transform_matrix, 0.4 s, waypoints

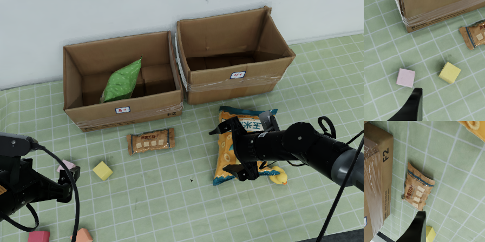R 328 -128 130, 31 49 -81, -86 -23 -46, 87. L 303 223 255, 52 -20 -83, -33 -94 2, 89. Camera 135 4 755, 41 -7 -91, -16 -99 0
right matrix: 0.416 -0.857 0.305 0.328 -0.839 -0.231 0.493 -0.128 -0.352 -0.461 -0.815 0.130; gripper: 0.087
left matrix: 0.783 -0.334 0.524 0.303 -0.268 -0.942 -0.201 0.223 0.561 0.017 -0.828 0.255; gripper: 0.089

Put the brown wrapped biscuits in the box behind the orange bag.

right matrix: 0.032 -0.987 0.159 0.401 -0.696 0.092 0.712 -0.037 -0.717 -0.134 -0.684 0.095; gripper: 0.082
left matrix: 0.640 -0.184 0.746 0.225 -0.194 -0.978 -0.074 0.275 0.743 -0.097 -0.662 0.264; gripper: 0.090
